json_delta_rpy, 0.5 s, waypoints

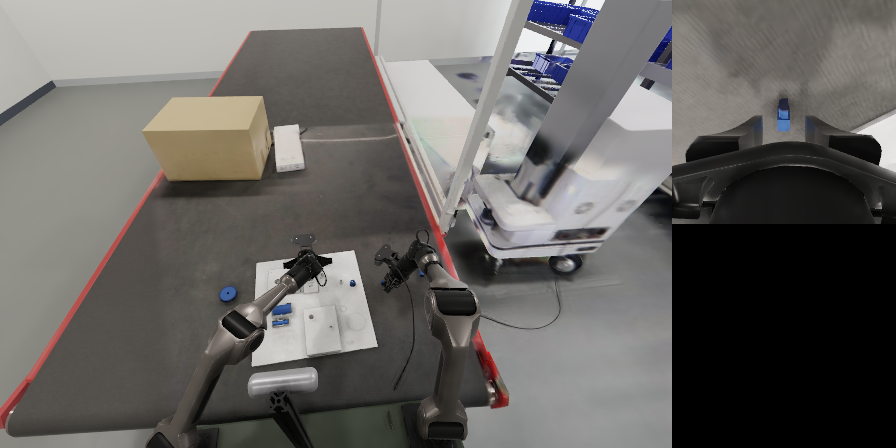R 437 -281 45, 17 23 -96, -79 61 1, 36. L 526 3 68, 65 8 -75, -7 100 5, 16. Camera -122 -68 925, 69 -4 -72, -8 -100 -2

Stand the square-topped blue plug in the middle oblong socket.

{"right": {"position": {"x": -0.2, "y": 0.8, "z": -18.0}, "rotation": {"roll": -0.1, "pitch": 0.1, "yaw": -0.1}}, "left": {"position": {"x": -0.6, "y": -1.2, "z": -14.1}, "rotation": {"roll": 0.1, "pitch": 0.0, "yaw": 0.1}, "grip": 0.00}}
